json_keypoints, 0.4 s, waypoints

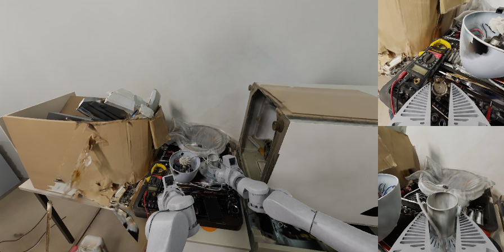R 688 -102 63, 87 32 -37, 34 -94 0, 64. L 520 132 29, 69 26 -67, 36 -93 1, 41. Base. Camera 45 31 644, 88 0 -47, 0 -100 1
{"right": {"points": [583.4, -139.9, 107.9, 673.7, -62.2, 63.2, 702.4, -141.6, 62.9]}, "left": {"points": [436.8, 100.6, 109.0, 531.1, 103.7, 28.8, 509.0, 160.8, 28.5]}, "base": [0.0, 0.0, 0.000]}

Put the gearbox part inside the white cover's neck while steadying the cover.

{"right": {"points": [583.5, -140.0, 108.1, 675.2, -66.2, 63.2, 701.1, -138.1, 63.0]}, "left": {"points": [439.6, 102.2, 102.4, 534.3, 104.6, 22.2, 511.5, 163.4, 21.9]}}
